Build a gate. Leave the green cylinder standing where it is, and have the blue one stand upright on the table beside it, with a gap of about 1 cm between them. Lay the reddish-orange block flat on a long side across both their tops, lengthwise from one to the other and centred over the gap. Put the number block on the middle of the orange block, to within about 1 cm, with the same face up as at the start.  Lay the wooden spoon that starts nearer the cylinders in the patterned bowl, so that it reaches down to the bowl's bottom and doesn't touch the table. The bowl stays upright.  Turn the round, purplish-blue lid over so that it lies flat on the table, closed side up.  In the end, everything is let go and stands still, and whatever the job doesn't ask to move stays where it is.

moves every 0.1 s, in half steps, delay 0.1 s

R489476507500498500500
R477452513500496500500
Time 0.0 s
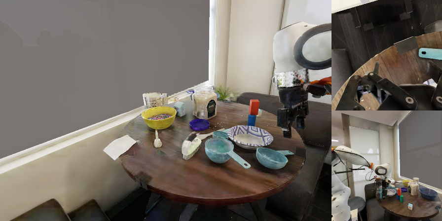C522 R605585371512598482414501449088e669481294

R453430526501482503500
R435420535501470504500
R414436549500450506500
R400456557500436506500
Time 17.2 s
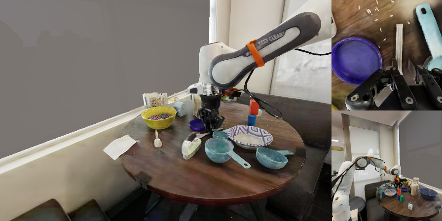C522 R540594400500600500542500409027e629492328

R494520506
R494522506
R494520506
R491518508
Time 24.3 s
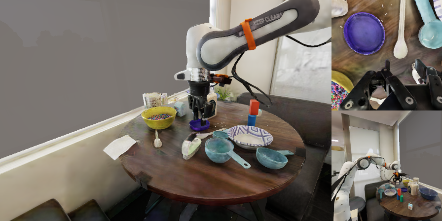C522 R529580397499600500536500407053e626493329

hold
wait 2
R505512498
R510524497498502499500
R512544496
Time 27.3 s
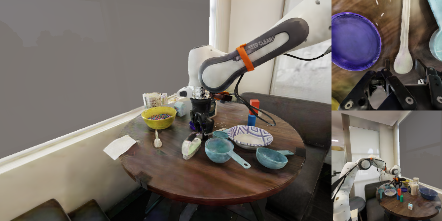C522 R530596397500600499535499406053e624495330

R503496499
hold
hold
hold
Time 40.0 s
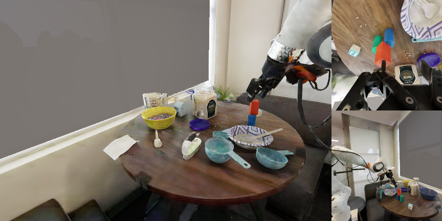C522 R583561401485589543407503462066e670483285

R519510500540582505500
R520508505542582508500
R523512514538572507500
R526516524532564507500
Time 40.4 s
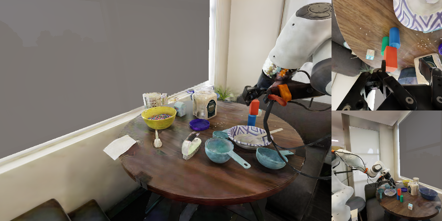C522 R584565400505579561400505502066e660484277

R526522536524546504500
R522528548516532503500
R515532549509520503500
R508532551506512502500
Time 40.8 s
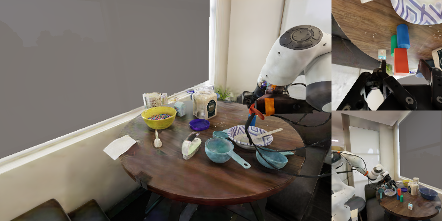C522 R588569403517572567403502523066e653485276

R497524546503506503500
R489516539502502505500
R482502528502502505500
R480494521505500504500
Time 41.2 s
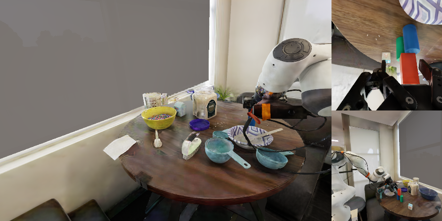C522 R592575408521572566404503527066e649484282

R480488516505500504500
R480486514505500504500
R480486514505502504500
R482486515505502504500
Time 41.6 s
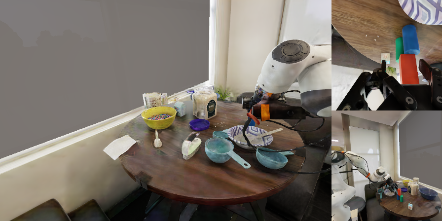C522 R592576409520572566404503527066e649483283

R485488514
R490494509
R496498505
hold
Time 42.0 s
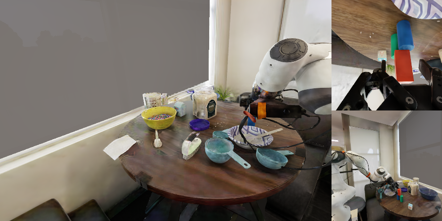C522 R590574411519571568404500527066e649483284

hold
R505498498
R505498498
R503498497
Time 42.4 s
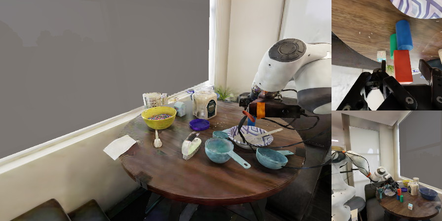C522 R589574411519571568404500527066e649483285

hold
hold
hold
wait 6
R501498498500500500460
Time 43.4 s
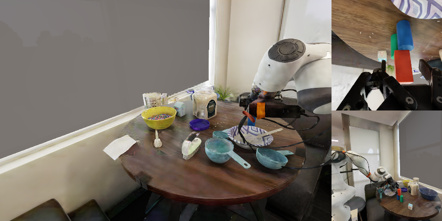C522 R590574411520571568404501528066e649483285

R501498498500500500460
R501500498500500500460
R501500498500500500460
R501502498500500500460
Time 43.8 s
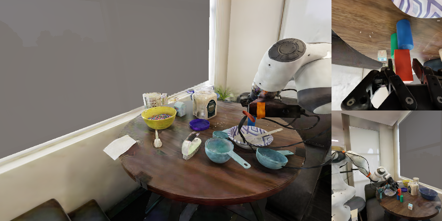C522 R590574411520571568404501528038e649483285

R501502498500500500467
R503502499500500500471
R503502499500500500471
R503502499500500500471
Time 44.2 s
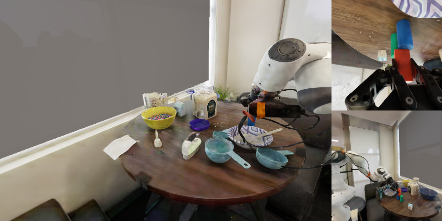C522 R590574411520571568404501528029e649483285

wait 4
R502492501497500501490
R501480503
R496474511485504507490
R494470519473506512490
R483476537456510519490
R474488552441512524490
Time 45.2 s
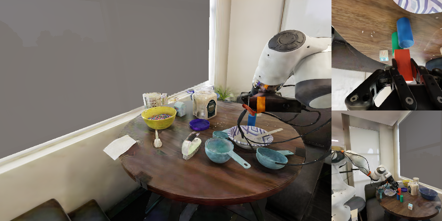C522 R591571411520576562405499532029e650483286

R463506566428514531490
R457522576421514534490
R453530581416514535490
R450532584416514537490
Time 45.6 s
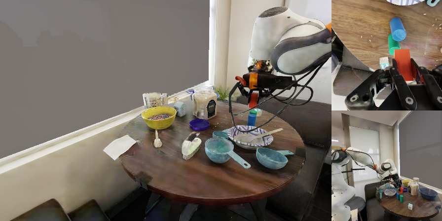C522 R590569416512593534409497542029e651481300

R449534582418512537490
R451534581419512540490
R458542574420508542490
R463546570422506543490
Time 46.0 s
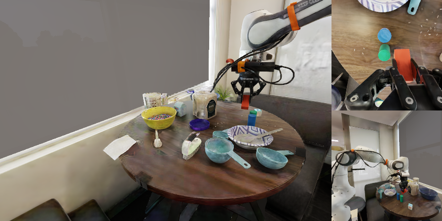C522 R585572423497600494414500551029e650486325

R470554564426502544490
R473558561427500547490
R477562556435500543490
R480564552442500541490
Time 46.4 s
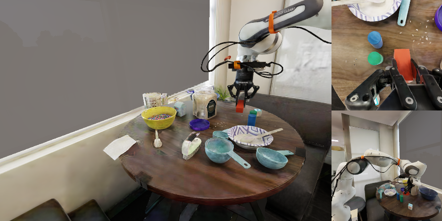C522 R582578427477588459415503553029e650497349

R485564545457500532490
R488560540471500524490
R492548531484500516490
R494534525490500511490
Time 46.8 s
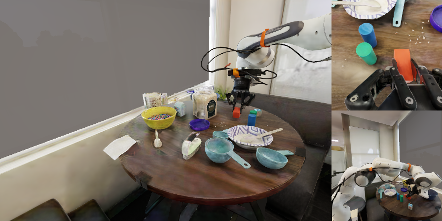C522 R580587430466574441415502552029e651511364

R495520520495500509490
R499512516496500505490
R499510515
R499510515
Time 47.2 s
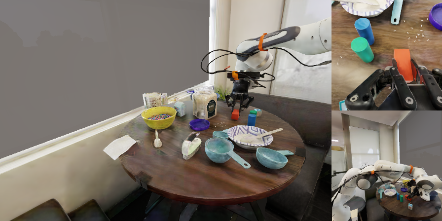C522 R580589431465572440414502552029e651515367

R501514515
R501516515
R502516513
R501512509
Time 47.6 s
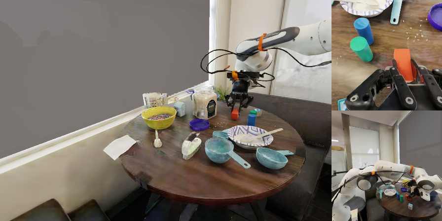C522 R579589432465572440414502552029e650516367

R502506507
R503498503
R504496501
R503496499
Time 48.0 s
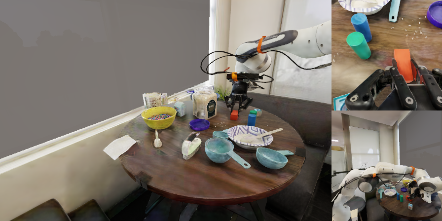C522 R579591433464570439415501552029e650518369

R503498497
R503498497
R503500497
R501500496
R501498496
R501498496
R501498496
R501498496
R501498496
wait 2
R501502496
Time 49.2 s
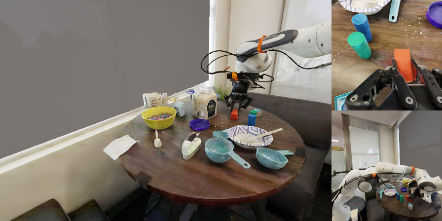C522 R579591434464570439415501552029e650518369

R501502496
hold
hold
hold
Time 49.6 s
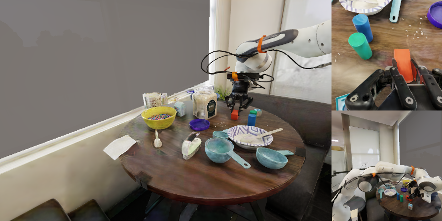C522 R580591433464570439414501552029e650518369

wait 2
R499506502
R499510502
R499510504
R497510503
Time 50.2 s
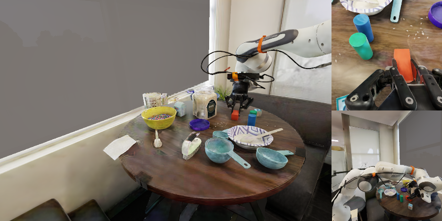C522 R580591433464570438414502552029e650517368

R496508505
R496508505
R496508505501502503519
R496508505502502501519
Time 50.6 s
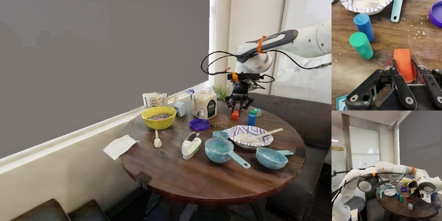C522 R580591432464570438414502552029e650517368

R496508505502502501519
R496506505502502501512
R496504505
R499502504
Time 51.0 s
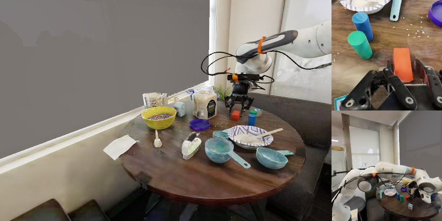C522 R580592433464570439415501552048e650517368

hold
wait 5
R501480503
R504460506
R508430503505500498500
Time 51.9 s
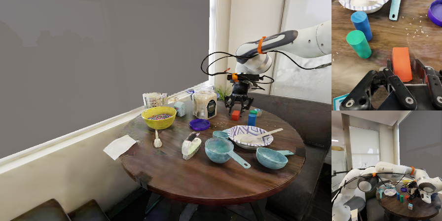C522 R580592433463571439415501552048e650517368

R511408499508500494500
R515398474522498484508
R519400450534500474508
R527422414551500460507
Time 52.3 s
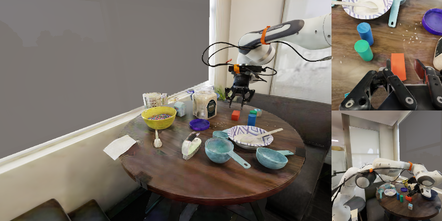C522 R580580434464575445415497552053e651510362

R532444388565502450500
R536472369571502446500
R547500351570504444500
R557552352555504449500
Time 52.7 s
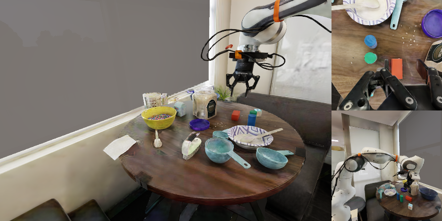C522 R579565426478594475414494551056e650491338

R561596364540504457500
R556620403524504468500
R538602450517502481500
R520570484512502489500
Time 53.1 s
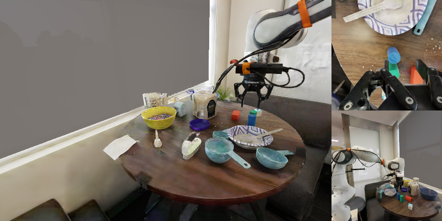C522 R585575408497600495414500551056e651482313

R504548499508502494500
R494530504508502496500
R491520508505500498500
R489508509
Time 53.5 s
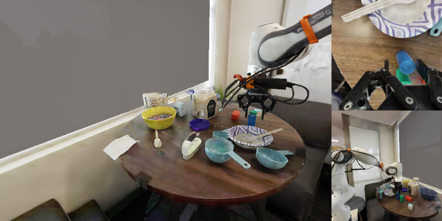C522 R588585406499600497415501552056e651482311

R486500510
R486496510
R485494512
R486494510
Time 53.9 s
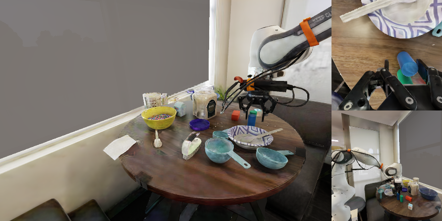C522 R589586406499600498415500552056e651482311

R486494510
R484494509
R483494507
R485496506
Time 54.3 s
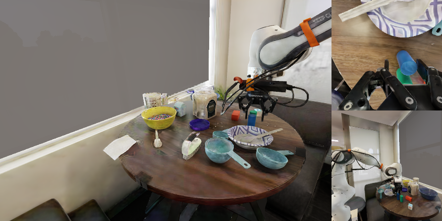C522 R588585406500600499415500552056e651482311

R490498505
R494502504
hold
hold
